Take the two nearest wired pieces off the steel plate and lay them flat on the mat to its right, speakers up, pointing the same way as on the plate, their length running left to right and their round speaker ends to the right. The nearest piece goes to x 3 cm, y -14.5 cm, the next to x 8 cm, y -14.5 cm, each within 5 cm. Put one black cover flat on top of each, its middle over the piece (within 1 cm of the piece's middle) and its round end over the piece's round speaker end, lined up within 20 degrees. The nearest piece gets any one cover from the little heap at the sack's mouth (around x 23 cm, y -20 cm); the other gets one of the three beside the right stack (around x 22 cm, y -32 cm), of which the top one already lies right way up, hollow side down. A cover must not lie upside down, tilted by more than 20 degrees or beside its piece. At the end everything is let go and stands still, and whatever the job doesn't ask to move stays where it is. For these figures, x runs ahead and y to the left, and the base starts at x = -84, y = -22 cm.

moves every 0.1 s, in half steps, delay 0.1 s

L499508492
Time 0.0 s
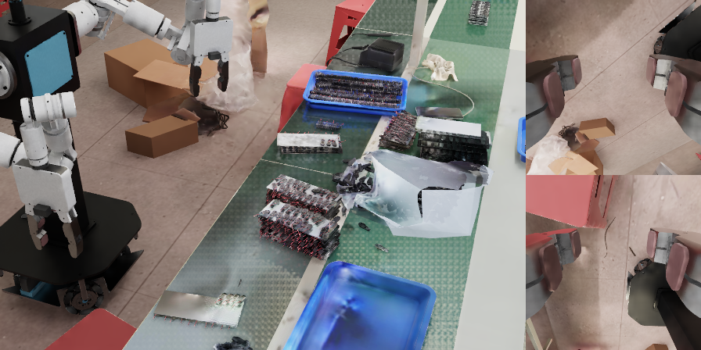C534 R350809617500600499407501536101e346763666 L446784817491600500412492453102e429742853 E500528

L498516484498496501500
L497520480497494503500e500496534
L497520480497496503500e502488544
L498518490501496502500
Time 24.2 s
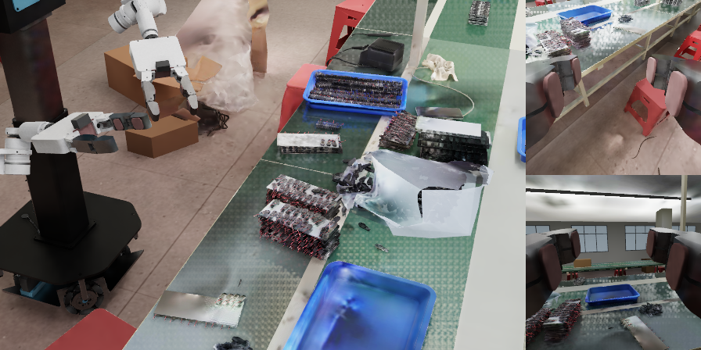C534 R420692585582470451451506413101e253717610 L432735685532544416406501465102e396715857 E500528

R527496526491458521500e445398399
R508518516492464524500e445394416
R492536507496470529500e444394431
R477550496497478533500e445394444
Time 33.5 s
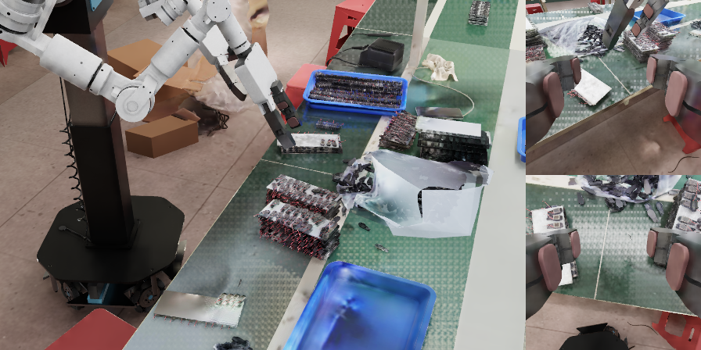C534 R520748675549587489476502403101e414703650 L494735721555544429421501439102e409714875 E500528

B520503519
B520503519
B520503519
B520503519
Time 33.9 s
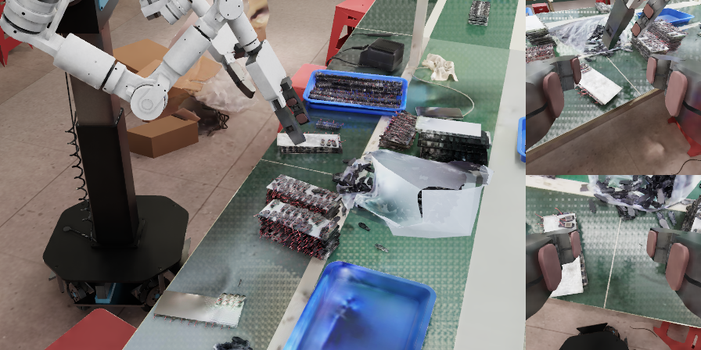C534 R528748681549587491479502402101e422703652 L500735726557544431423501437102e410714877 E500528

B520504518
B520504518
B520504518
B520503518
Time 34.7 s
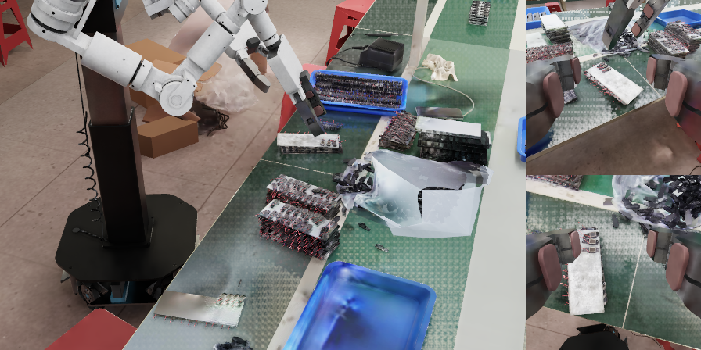C534 R542748693550587494485502401101e438703658 L511735737562544435427501432102e412714881 E500528

B520503519
B520503519
B520503518
B520504518
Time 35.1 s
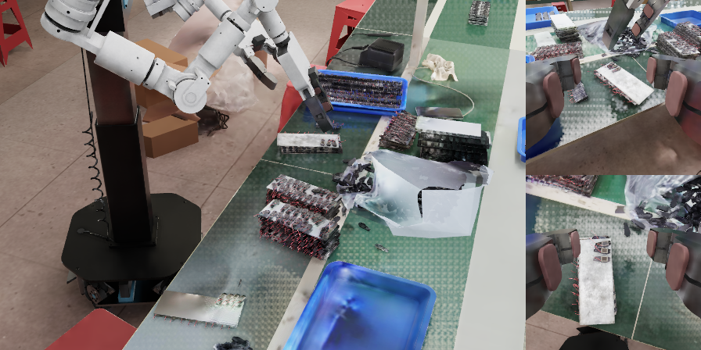C534 R548748700550587496488502401101e446703661 L517735742564544437429501429102e413714883 E500528

B520504518
B520504519
B520503519
B515502514
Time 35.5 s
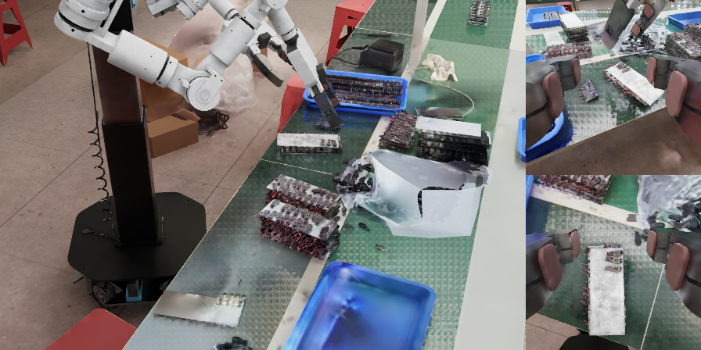C534 R555748706550587497491502400101e453703664 L522735748566544439431501427102e414714885 E500528

B510501510
B505501506
hold
hold
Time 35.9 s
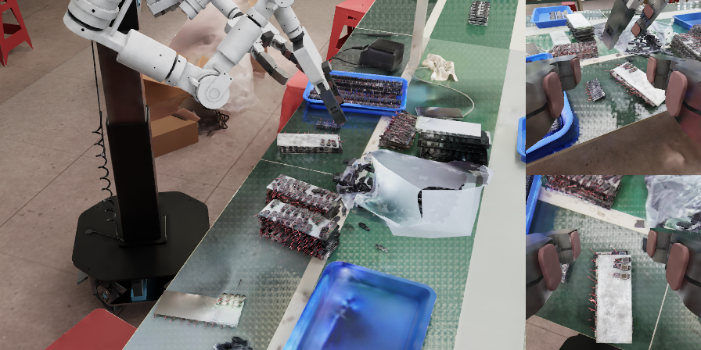C534 R558748710550587498493502400101e458703666 L525735751567544440433501426102e414714887 E500528

hold
hold
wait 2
R500504498500500500486 L495506491500500500490
R499510494498502500486 L492510483500500500490
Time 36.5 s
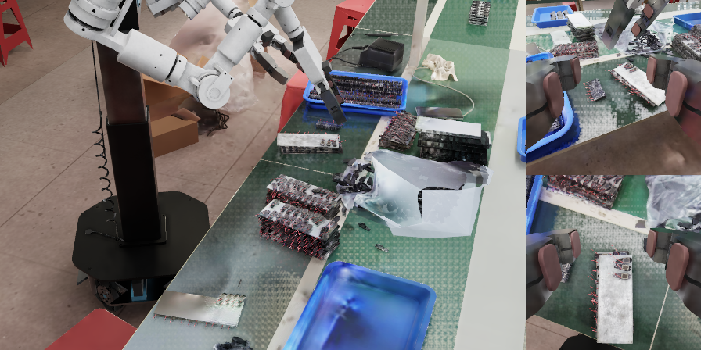C534 R559748711550587498493502400091e458703666 L525735751567544440433501426095e413715886 E500528

R499512492 L489514476e462538453
R499512494 L487514476e455542444
R499514492500502500500 L485514476
R497514492 L487514476
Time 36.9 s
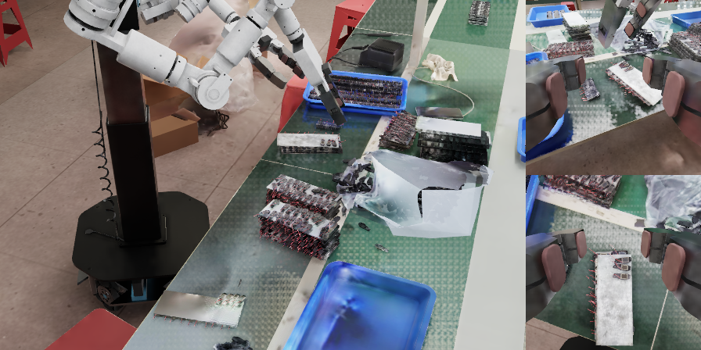C534 R559750710550587498492502400087e457704666 L522738747567543440433501426093e407721878 E500528

R499508496e487510504 L494508487e467524460
R499506496500502500486e487508508 L494508485500500500493e460526451
R498510498502502500486 L490510481500498502490
R499512496 L487514476
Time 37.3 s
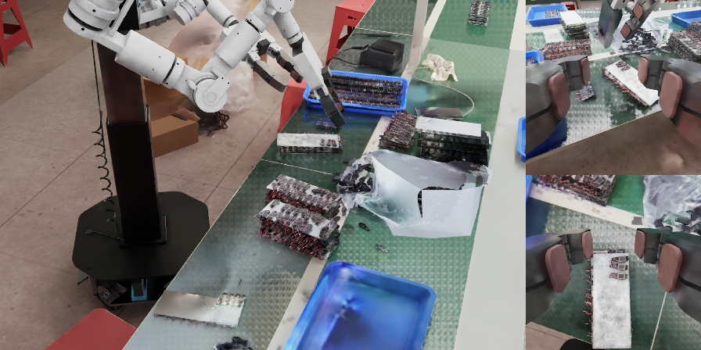C534 R558752708550587496491501400072e456706666 L521740743567543440433502426082e401725870 E500528

R497512494500502500500 L487514476e462518453
R497512494 L487514476e454520446
R499512494500502500500 L489514476
R499506496 L494508487
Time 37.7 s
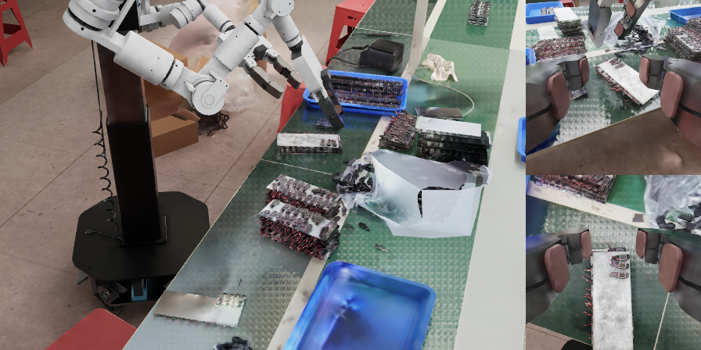C534 R558755708550587497490502401073e454707666 L518743738567544441433502426083e395728861 E500528

R499506496500502500486 L492508487500500500491e470508466
R499510494500502500486 L490510481500500500494e462510453
R499512494498502500500 L487516476500500502505
R499512494 L487514476
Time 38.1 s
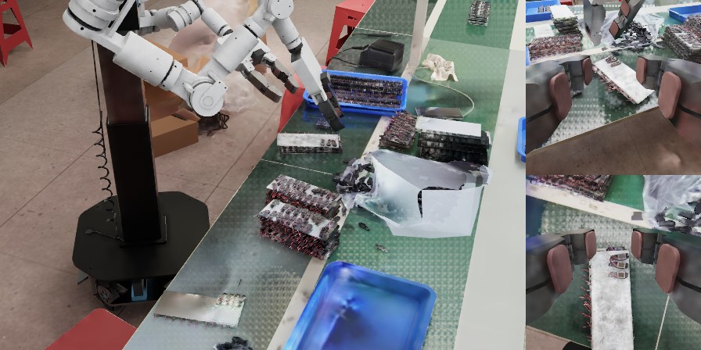C534 R558756707550587496489502401059e453708666 L517745735567544441433502426074e390730855 E500528

R499510496500502500500 L489514478
R499512494 L489514476e470504464
R499508496 L492508485e474502466
R499508496500502500486 L492508485500500502491
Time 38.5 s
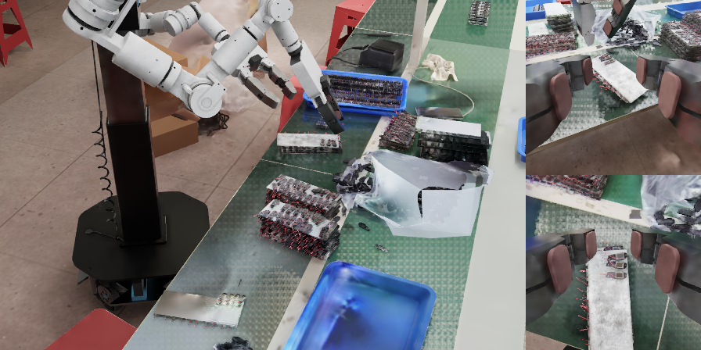C534 R558758706550586495487502401059e452709665 L514748730567544440433503426073e386731850 E500528

R499508496500504500486 L490512481500500500494
R499510494 L489512478500500500505
R499512496 L487514478
R499512494500502500500 L489514476
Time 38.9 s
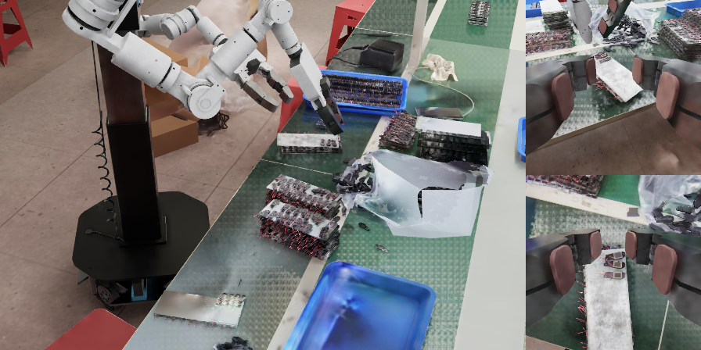C534 R558760705550586494486502401045e451710665 L513750727567545441433503426063e383731846 E500528

R497512494 L487514476e479498471
R499508496 L492508487e485498478
R499508496500502500486 L492508485500500502491
R499510496500502500486 L492510481502500500493
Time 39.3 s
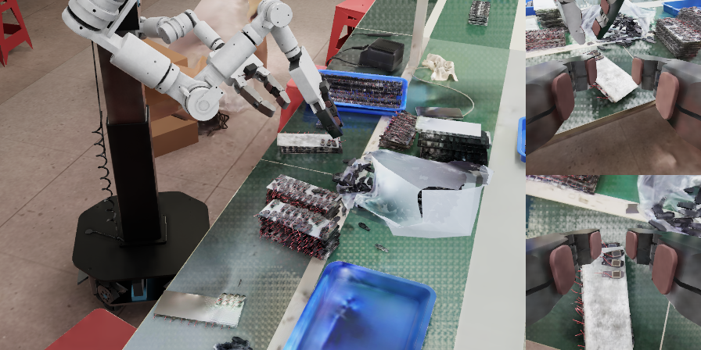C534 R557763704550586494485502401035e450711665 L511753723567545441433502426055e379731841 E500528

R499512494 L489512478502500500507
R499512494500502500500 L487514476
R497512492 L489514476
R497512494500502500500 L489514476
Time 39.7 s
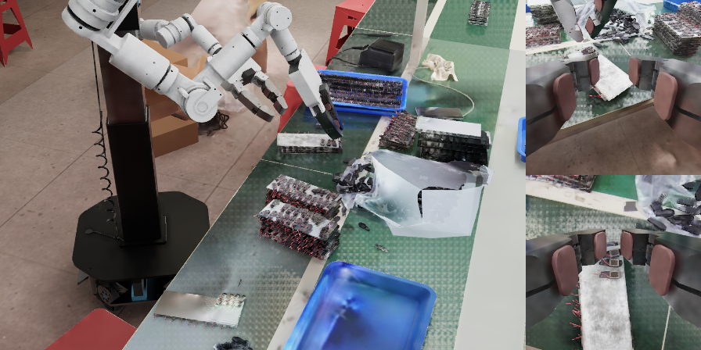C534 R557765703550586493483502401031e449712664 L509756719567546441433503426055e378730838 E500528

R499508496 L492508487
R498504500 L492508487500500500490
R496504499 L490510481500500500492
R494506501 L487514476500502500505
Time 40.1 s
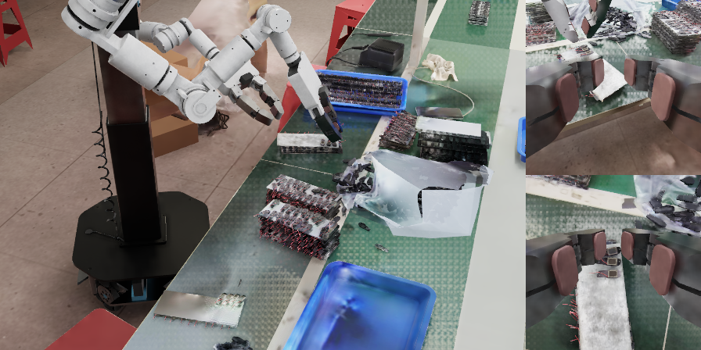C534 R556767703550587493483502402030e448713664 L507758715567546441433503426043e375730835 E500528

R494506501 L489514476
R494506499 L489514478
R494506499 L489512478
R498502500 L492508487
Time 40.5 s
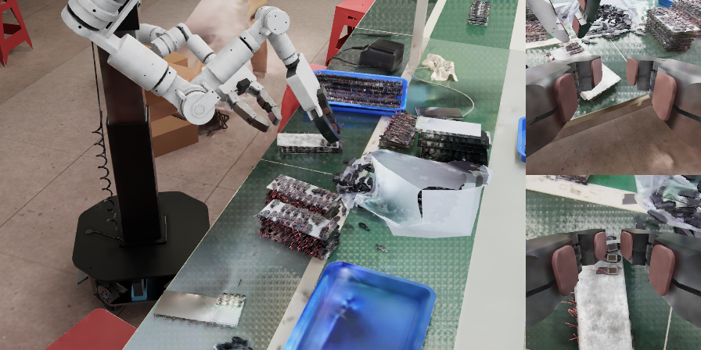C534 R555768703550587493483502402031e447714664 L505761711566546441432503427046e374730832 E500528

R500500500 L492508485502500502490
L490512481502500502491
L489512476500500500505
L489512478
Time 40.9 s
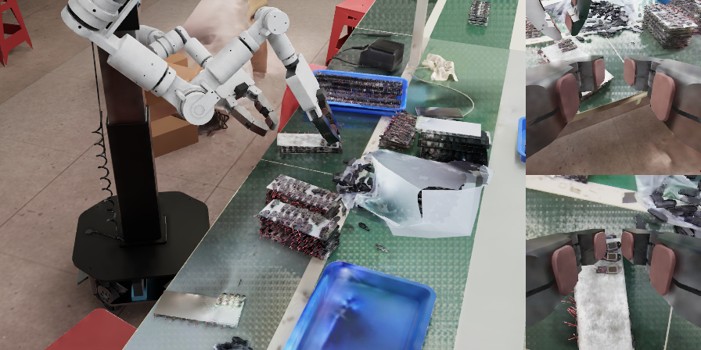C534 R555768703550587493483502402031e447714664 L503763708566547441432503427038e373729829 E500528

L488512480
L492510483
L492510485
L495506491e506500501
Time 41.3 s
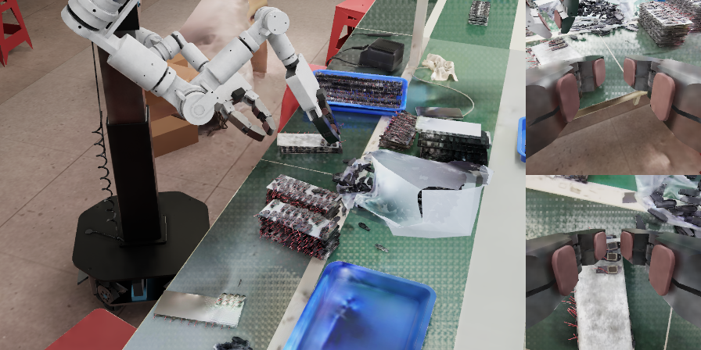C534 R555768703550587493483502402031e447714664 L501765703566546441432504427036e370728826 E500528

L501508496500500500491e511502507
L504512499502500500494
L504514501500500500506
L504512501
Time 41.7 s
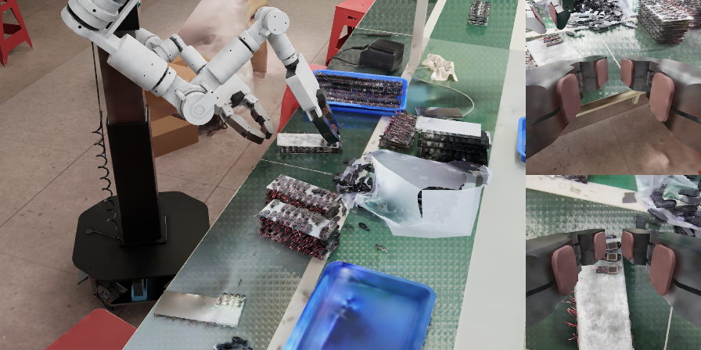C534 R555768703550587493483502402031e447714664 L500767702566547441432503427026e371728826 E500528

L504510501
L504510501
L504508501
L504508501
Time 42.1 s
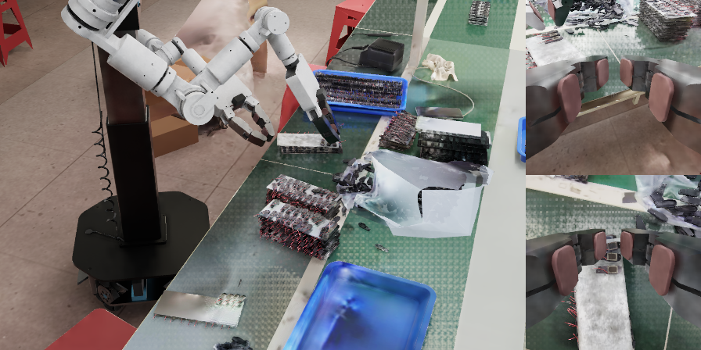C534 R555768703550587493483502402031e447714664 L501770702566546441432503427026e371728826 E500528

L502506500
L502506500e511502507
L502504500e513502508
L502504500
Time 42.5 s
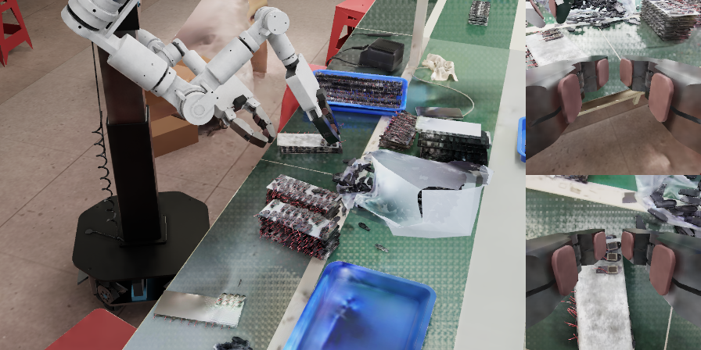C534 R555768703550587493483502402031e447714664 L502771702566546441433503426026e372728827 E500528

L502504500
L502504500
L502504500
L502504500
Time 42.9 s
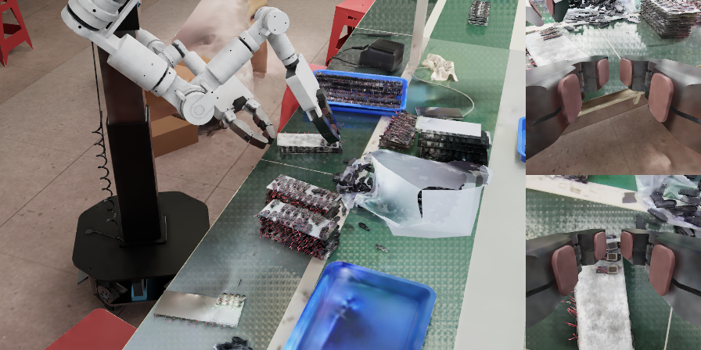C534 R555768703550587493483502402030e447714664 L502772702566546441432503427026e373728827 E500528

L504504501
L504502501
L504502501
L502502498
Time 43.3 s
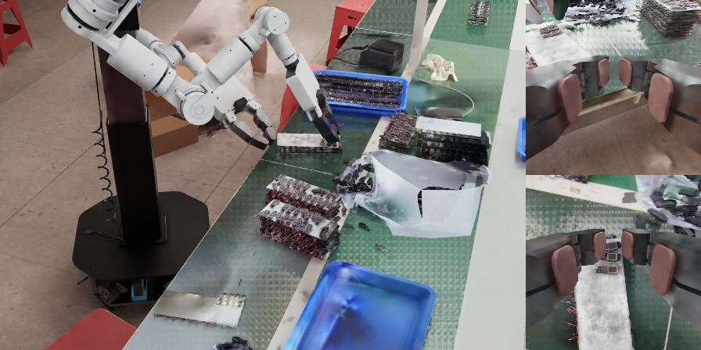C534 R555768703550587493483502402031e447714664 L502773702566547441432503427025e373728828 E500528

L502504500
L502504500e511500505
Le511500505
hold
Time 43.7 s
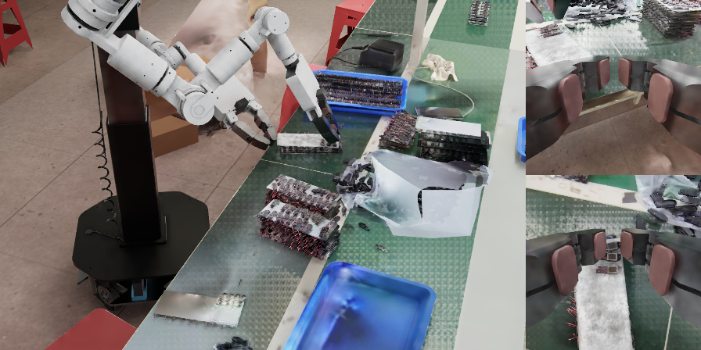C534 R555768703550587493483502402030e447714664 L503773702566546441432503426025e374728828 E500528

hold
hold
hold
hold
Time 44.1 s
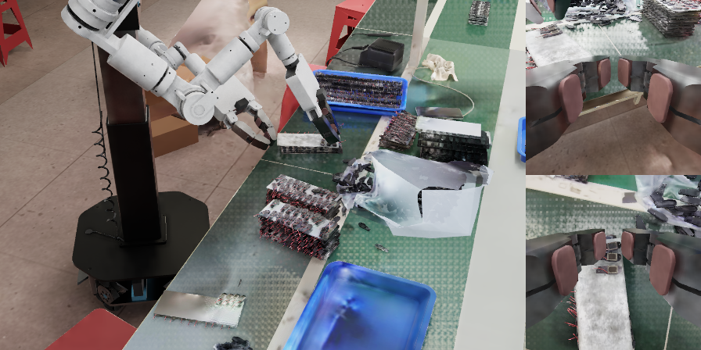C534 R555768703550587493483502402031e447714664 L503773702566546441432503426024e374728828 E500528

hold
hold
hold
hold
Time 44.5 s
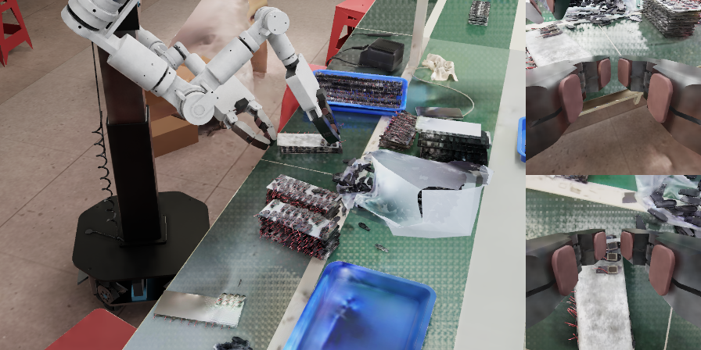C534 R555768703550587493483502402030e447714664 L503773702566546441432503426024e374728828 E500528

hold
hold
hold
hold
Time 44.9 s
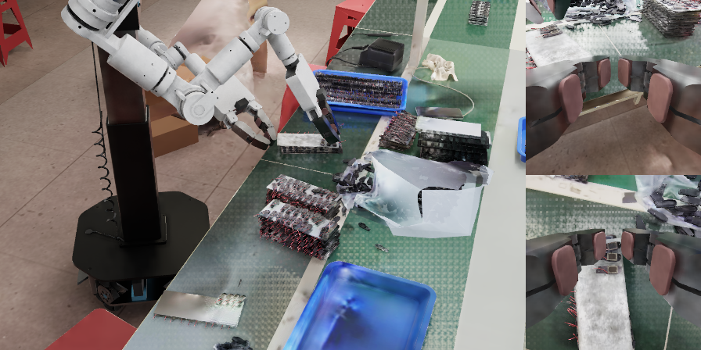C534 R555768703550587493483502402031e447714664 L503773702566546441432503426023e374728828 E500528

hold
hold
hold
hold
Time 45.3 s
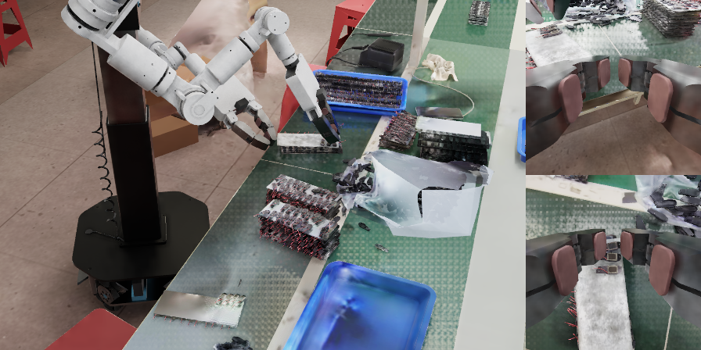C534 R555768703550587493483502402030e447714664 L503773702566546441432503426023e374728828 E500528

hold
hold
hold
hold
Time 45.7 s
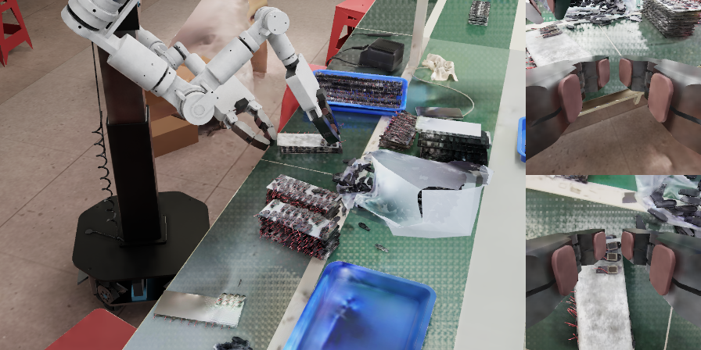C534 R555768703550587493483502402031e447714664 L503773702566546441432503426024e374728828 E500528

hold
hold
hold
hold
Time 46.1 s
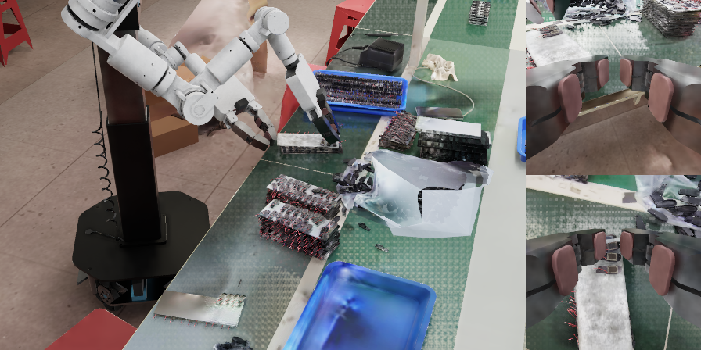C534 R555768703550587493483502402030e447714664 L503773702566546441432503426024e374728828 E500528

hold
hold
hold
hold
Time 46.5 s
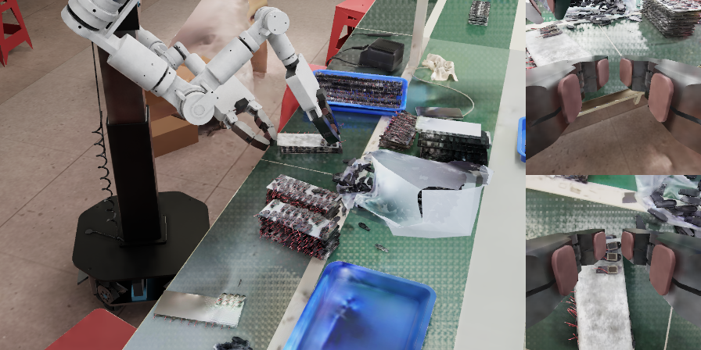C534 R555768703550587493483502402031e447714664 L503773702566546441432503426025e374728828 E500528

hold
hold
hold
hold
